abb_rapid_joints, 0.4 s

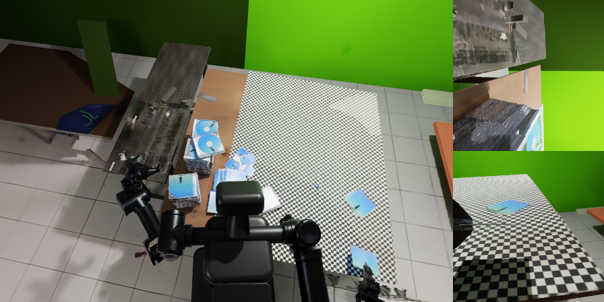R joints 76 -4 -60 -84 -125 50 24, -95 -595 106, 81 -36 -46, -42 18 -89, 1. L joints 3 11 38 -110 -3 31 -63, 464 429 183, 88 -38 -27, -39 -92 1, 107. Camera -170 34 1365, 49 0 -87, -2 -100 -1
T_ROB_R: MoveAbsJ [76.5,-3.6,-59.6,-83.8,-124.8,50.1,23.8], vmax, fine, tool0;
T_ROB_R: g_MoveTo 1.1;
T_ROB_L: MoveAbsJ [3.2,11.0,37.9,-109.8,-3.0,31.3,-63.3], vmax, fine, tool0;
T_ROB_L: g_MoveTo 106.6;

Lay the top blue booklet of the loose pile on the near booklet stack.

T_ROB_R: MoveAbsJ [77.5,-2.9,-59.3,-85.9,-124.4,50.7,23.9], vmax, fine, tool0;
T_ROB_R: g_MoveTo 0.0;
T_ROB_L: MoveAbsJ [3.3,12.0,37.1,-111.5,-3.1,33.1,-64.7], vmax, fine, tool0;
T_ROB_L: g_MoveTo 94.6;
